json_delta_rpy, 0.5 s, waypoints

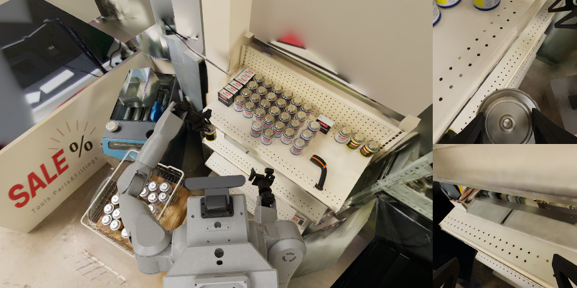R 436 -259 -91, 92 -4 -39, -16 -94 -30, 89. L 641 15 92, -10 -69 -72, -99 15 -2, 45. Camera -104 -5 1197, 50 -1 -87, -6 -100 -2

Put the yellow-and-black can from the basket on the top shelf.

{"left": {"position": {"x": 68.5, "y": -86.0, "z": 34.8}, "rotation": {"roll": 1.5, "pitch": -0.9, "yaw": -9.6}, "grip": 0.00}}
